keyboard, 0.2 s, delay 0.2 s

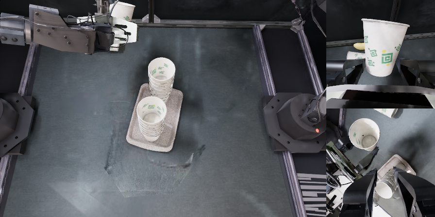R 8 403 507, -53 84 -12, 74 53 41, 25. L -102 517 468, 14 64 75, 99 -6 -14, 55. Camera 711, 4 92 40, 100 -5 0

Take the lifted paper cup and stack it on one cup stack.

R> s1 L> d7 r4 s4 i2 e2 j1 x10
